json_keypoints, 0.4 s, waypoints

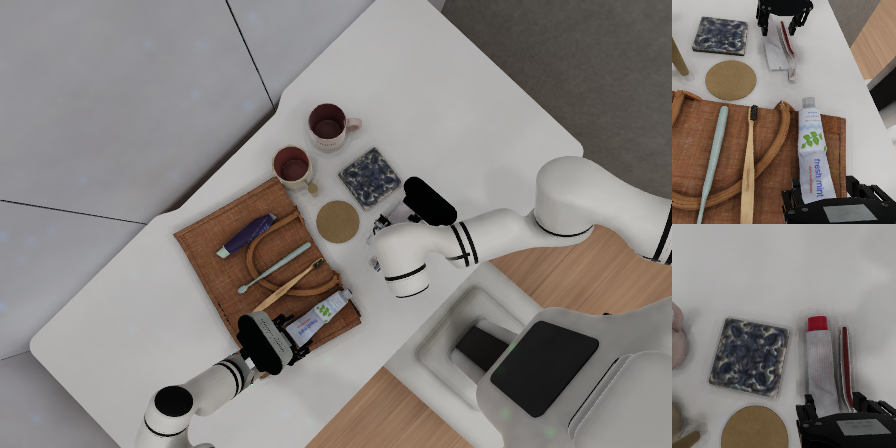R 311 -34 67, 5 -21 -98, -100 -8 -4, 50. L 314 255 91, -19 -41 -89, -98 13 15, 56. Camera 369 82 916, 5 -5 -100, -73 -69 0
{"right": {"points": [304.6, -9.5, 184.4, 345.9, -31.8, 68.5, 276.0, -37.1, 65.9]}, "left": {"points": [336.7, 304.3, 198.0, 276.3, 260.0, 96.8, 350.9, 250.1, 85.3]}}

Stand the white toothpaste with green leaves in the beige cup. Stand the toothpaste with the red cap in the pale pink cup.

{"right": {"points": [310.1, -19.0, 142.4, 350.8, -40.6, 26.3, 281.4, -44.6, 23.5]}, "left": {"points": [326.5, 278.6, 154.9, 265.9, 235.2, 53.6, 339.4, 223.2, 42.8]}}
